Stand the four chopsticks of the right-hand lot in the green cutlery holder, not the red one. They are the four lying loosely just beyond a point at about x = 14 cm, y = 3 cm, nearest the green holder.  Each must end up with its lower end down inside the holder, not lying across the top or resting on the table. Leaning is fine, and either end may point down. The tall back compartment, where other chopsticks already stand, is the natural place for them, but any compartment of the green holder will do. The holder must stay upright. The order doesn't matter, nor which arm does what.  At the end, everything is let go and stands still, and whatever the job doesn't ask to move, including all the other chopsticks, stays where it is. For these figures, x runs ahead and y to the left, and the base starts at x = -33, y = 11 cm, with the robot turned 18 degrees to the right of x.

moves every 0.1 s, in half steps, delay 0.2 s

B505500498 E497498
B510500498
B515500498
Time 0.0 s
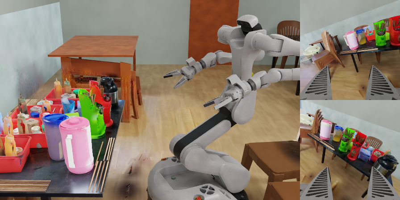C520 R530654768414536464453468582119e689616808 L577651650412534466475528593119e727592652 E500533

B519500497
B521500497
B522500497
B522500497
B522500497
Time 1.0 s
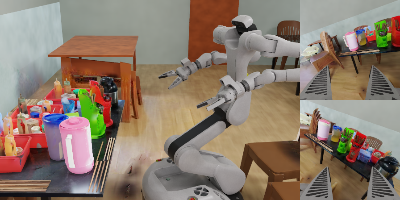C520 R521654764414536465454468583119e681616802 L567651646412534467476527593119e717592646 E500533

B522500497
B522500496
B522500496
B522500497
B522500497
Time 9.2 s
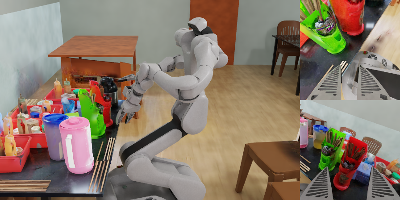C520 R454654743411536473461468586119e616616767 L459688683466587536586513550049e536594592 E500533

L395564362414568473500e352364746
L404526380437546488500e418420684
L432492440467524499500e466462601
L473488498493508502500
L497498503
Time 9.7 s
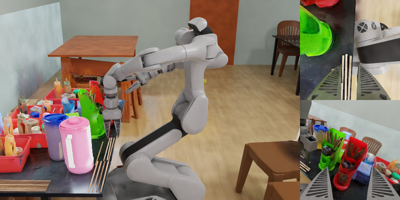C520 R454654743411536473461468586119e616616767 L444704673500600500600500501047e500572630 E500533

hold
hold
L499516498
L501532498
L504536501
L504528501
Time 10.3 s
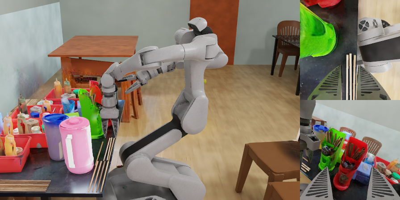C520 R454654743411536473461468586119e616616767 L444706673500600500600500501047e499572633 E500533

L502520501
L500516500
L500510500498502499485
L500508500498502499485
L501506502500502500488
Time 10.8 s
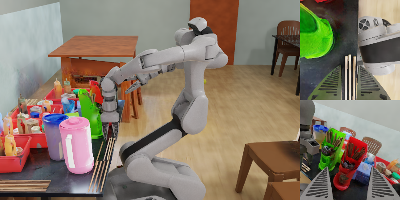C520 R454654743411536473461468586119e616616767 L444711673500600500600500500038e499575634 E500533

L502506501500500500495
L502504499500500500492
L502504499500500500495
L502504501500500500492
L502504501500500500494
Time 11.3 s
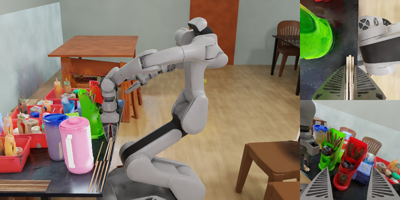C520 R454654743411536473461468586119e616616767 L444712673500600500600500500020e498576635 E500533

L502504501500500500482
L502504501500500500482
L502504501500500500483
hold
hold
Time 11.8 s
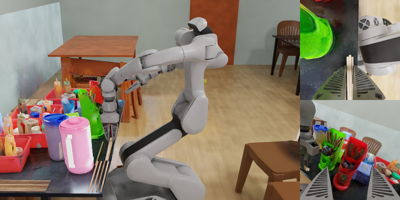C520 R454654743411536473461468586119e616616767 L444712673500600500600500500017e499575634 E500533

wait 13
L504494499
L506486500
L506460502505496504490
L505436504508494507490
L501406498517486513490
L498384501526480518490
L497368495531474524490
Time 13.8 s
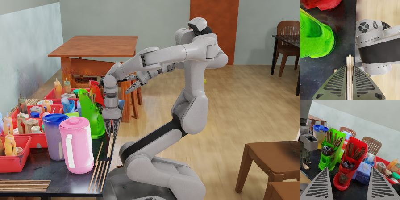C520 R454654743411536473461468586119e616616767 L446702675496600505600504503017e502571626 E500533

L495362496536470527490
L493362494538470526490e612516375
L495368494538470526490e614530396
L496384499537470523490
L488382505536470525490
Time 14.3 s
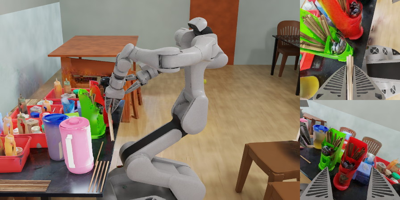C520 R454654743411536473461468586119e616616767 L442665679469589532593522529017e523565596 E500533

L480378511538470526490
L477378514538472526490
L473376515540472526490e568528476
L472374519540472528490e555530483
L477390520539472524490
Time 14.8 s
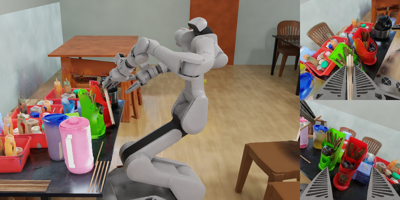C520 R454654743411536473461468586119e616616767 L437630683439563548575527561017e545570583 E500533

L475376522540472526490
L465382525538474526490
L461394532537476523490e457554512
L445418544531480522490e421572529
L433452557528484517490
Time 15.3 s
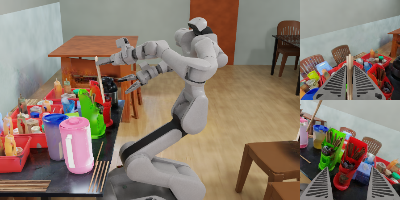C520 R454654743411536473461468586119e616616767 L428598687414528544549518585017e550577582 E500533

L427470556524490511490
L430480552518492510490
L446490536512494508490
L465494527509498505490e465536533
L484498512
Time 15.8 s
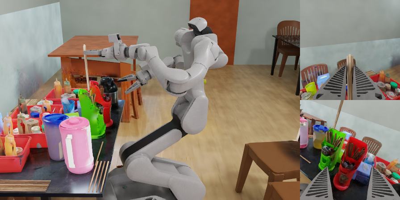C520 R454654743411536473461468586119e616616767 L410588697407508536536507593017e530591592 E500533

L496504507
hold
hold
hold
hold
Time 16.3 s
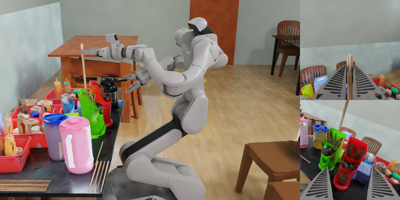C520 R454654743411536473461468586119e616616767 L407587700407505535535504593017e527596595 E500533

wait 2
L501512498
L501526498
L503558497
L503580497
L506606493501498496490
L507620492501496496490e531578513
L509630492501492496490e536588521
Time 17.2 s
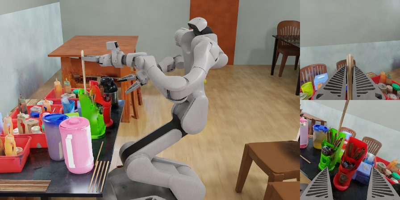C520 R454654743411536473461468586119e616616767 L407599699406505535535505593017e530602596 E500533

L513640498504492495490
L517636499503490497490
L516632496502488499490
L514624496502488499490e534576541
L512614495502490499490e533570543
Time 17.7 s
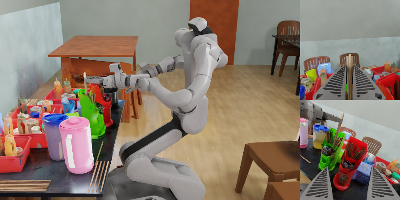C520 R454654743411536473461468586119e616616767 L410634697404505527527506596017e537621602 E500533

L514594502503494497490
L512572503
L506540502
L502524501
L501508502e506512508
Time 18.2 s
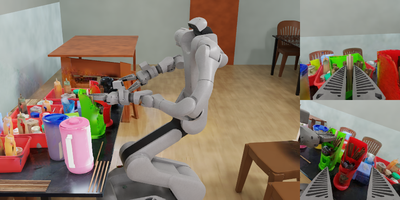C520 R454654743411536473461468586119e616616767 L412654696402506521522505597017e543633608 E500533

L503504503e506510508
L503504503
hold
hold
hold
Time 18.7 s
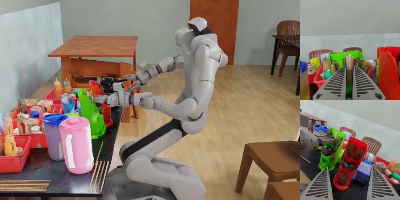C520 R454654743411536473461468586119e616616767 L412655696403505522522504597017e544634609 E500533

L500500500500498500514
L500500500500498500513
L500500500500500500512
hold
hold
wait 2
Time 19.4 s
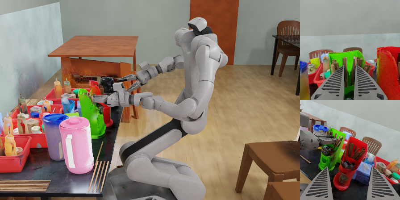C520 R454654743411536473461468586119e616616767 L412655696402505521522505598029e544634609 E500533

L511496497
L522494496
L543492490499502498500
L556490481495504496500
L558492467486510490493
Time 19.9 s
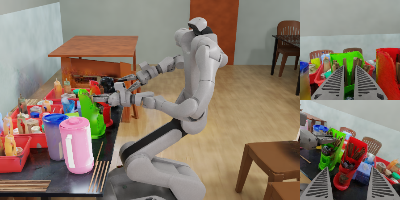C520 R454654743411536473461468586119e616616767 L415654696403505522522505597029e546632607 E500533

L555494456479518486493
L540492443470528481500e546390409
L528498433463532477500e539368418
L525506430460534474500
L518500424459536475500
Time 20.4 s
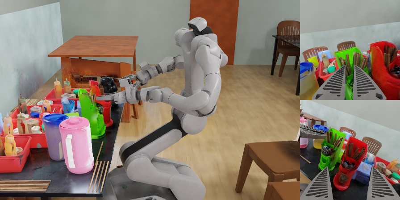C520 R454654743411536473461468586119e616616767 L427652687409522536539515591021e555616590 E500533

L513496420459536475500
L512498418459534475500
L507512427459534475500
L506530437459534475500
L506562458462534474500e428498516
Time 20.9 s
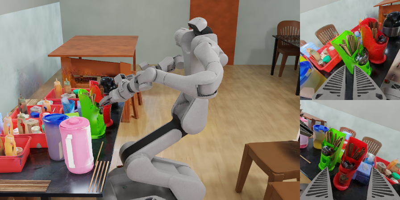C520 R454654743411536473461468586119e616616767 L435657669438562549575529559021e554589582 E500533

L503584470464536475500e412510528
L508610488466536473500
L499608496466536475500
L488598511469532478500
L479588523474530482500
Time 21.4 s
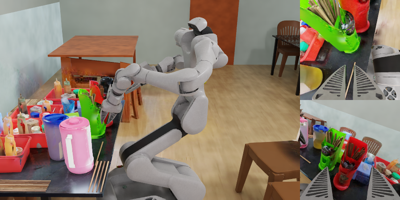C520 R454654743411536473461468586119e616616767 L438680660469587538594523525021e537588588 E500533

L475574534479524486500
L474560540484520489500
L479538536490514493500
L486524527495508496500
L492510514
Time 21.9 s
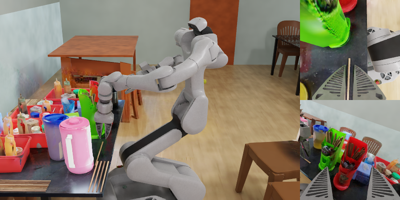C520 R454654743411536473461468586119e616616767 L434703665490597523600510500021e514589606 E500533

L498504506e491492510
Le494492505
L495494503
L499496504
L499498504
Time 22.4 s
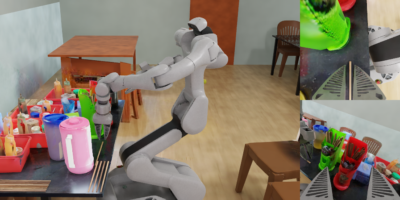C520 R454654743411536473461468586119e616616767 L433704666491597522600509499021e510589611 E500533

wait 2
Le489470509
Le480444517
L485486494e485452514
L491490495
L497502495
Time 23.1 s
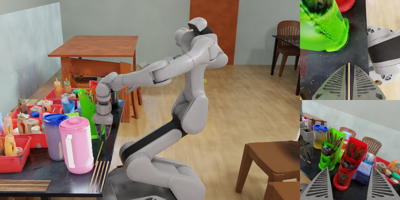C520 R454654743411536473461468586119e616616767 L433704667492597523600509498021e508584612 E500533

L501504496
L501502498
hold
hold
hold
